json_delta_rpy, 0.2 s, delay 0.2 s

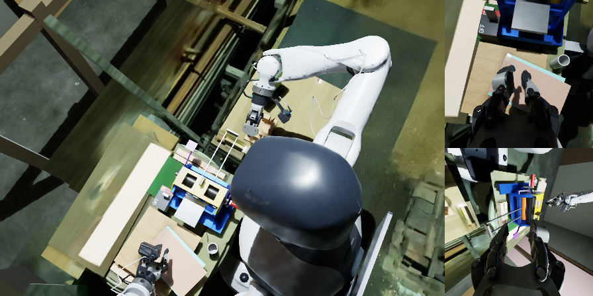R 256 -276 285, -18 75 -64, -3 64 77, 43. L 329 251 164, 11 -75 -65, -98 -18 4, 12. Camera 150 125 1337, 15 -27 -95, -87 -50 0

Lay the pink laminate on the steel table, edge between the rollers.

{"right": {"grip": 0.37}, "left": {"position": {"x": -24.9, "y": 14.1, "z": 0.6}, "rotation": {"roll": 0.3, "pitch": -9.7, "yaw": 0.0}, "grip": 0.19}}
